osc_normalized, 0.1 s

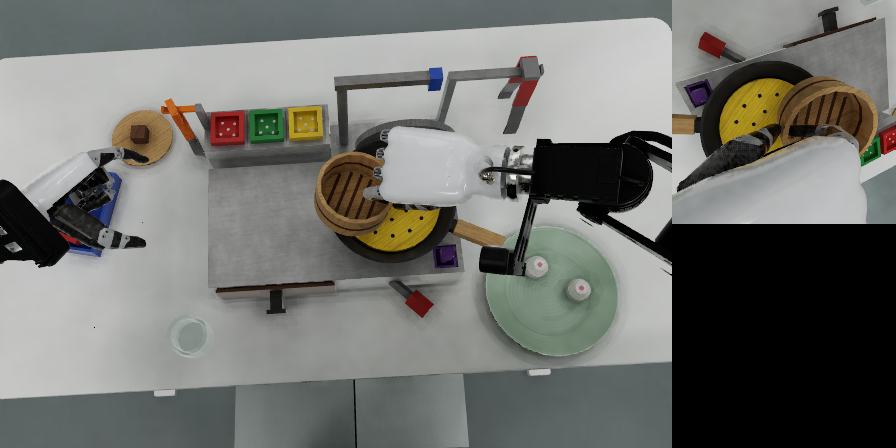R 390 -59 174, 3 31 -95, 27 92 30, 4, tips -1 132 190, -1 161 210, -15 120 159, -37 126 154, -58 132 150. L 410 235 184, 0 -81 -59, 100 -1 1, 91, tips 3 78 195, 3 196 205, 18 115 159, 40 119 155, 62 123 151. Camera 150 -4 866, 30 1 -95, -5 -100 -3

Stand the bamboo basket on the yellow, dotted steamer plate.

[0.009, -0.060, -0.011, -0.052, -0.033, 0.003, 1.00, 0.000, 0.000, 0.000, 0.000, 0.000, 0.000, 0.000, 0.000, 0.000, 0.000, 0.000, 0.000, 0.000, 0.000, 0.000, 0.014, 0.082, 0.025, 0.200, -0.035, -0.056, -0.91, 0.000, 0.000, 0.000, 0.000, 0.000, 0.000, 0.000, 0.000, 0.000, 0.000, 0.000, 0.000, 0.000, 0.000, 0.000]
